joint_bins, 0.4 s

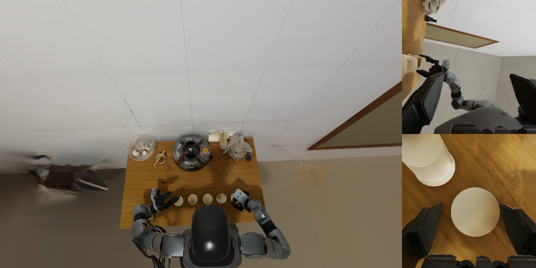R joints -4 -45 19 -16 12 34 32, 202 -155 20, 38 44 -82, 76 -64 1, 67. L joints -19 56 -24 41 -84 68 -92, 202 174 143, 48 -84 23, 11 32 94, 81. Camera 63 34 1166, 42 0 -91, -1 -100 -1

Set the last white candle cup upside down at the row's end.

153 95 71 51 167 183 137 254 128 128 128 128 128 128 128 254
